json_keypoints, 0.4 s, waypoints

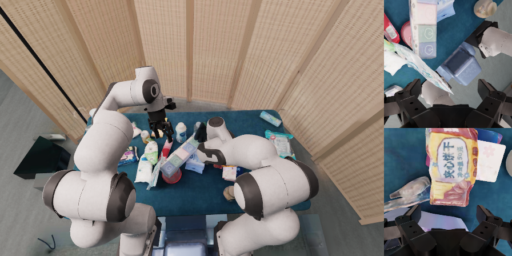R 396 -133 134, -3 -12 -99, -100 -7 4, 85. L 342 137 380, -49 -22 -84, -46 -76 47, 85. Camera -112 -15 1210, 53 3 -84, 8 -100 2
{"right": {"points": [399.7, -119.3, 253.2, 448.1, -129.3, 132.0, 343.9, -136.9, 136.1]}, "left": {"points": [401.0, 163.8, 481.2, 317.7, 97.3, 404.9, 365.7, 176.6, 355.7]}}

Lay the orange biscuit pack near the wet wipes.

{"right": {"points": [397.7, -121.0, 196.3, 447.8, -134.2, 76.0, 343.2, -142.3, 79.1]}, "left": {"points": [400.6, 164.1, 480.7, 317.3, 97.9, 404.4, 365.1, 177.4, 355.3]}}
